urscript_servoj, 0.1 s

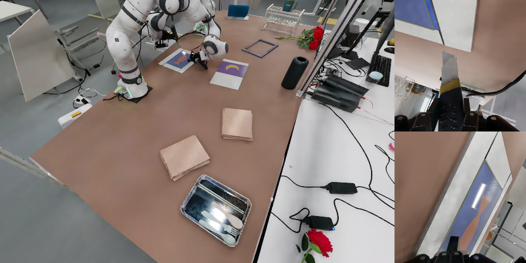R joints 52 47 3 -101 43 98 91, 119 -36 23, -88 -4 -48, -41 -46 79, 0. L joints -92 55 -17 -75 11 65 -28, -87 85 105, 22 86 -47, -94 6 -33, 33. Camera 819 -1102 767, -30 51 -80, 87 50 -1
servoj([0.8994, 0.8230, 0.0540, -1.7562, 0.7465, 1.7167, 1.5856]) # right
rq_move(255) # right
servoj([-1.6052, 0.9559, -0.2949, -1.3105, 0.1871, 1.1306, -0.4870]) # left
rq_move(161) # left

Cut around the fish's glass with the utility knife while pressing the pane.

servoj([0.9134, 0.8004, 0.0497, -1.7725, 0.7394, 1.7278, 1.6071]) # right
servoj([-1.5177, 0.8271, -0.2970, -1.5398, 0.0303, 1.2214, -0.5408]) # left
rq_move(255) # left
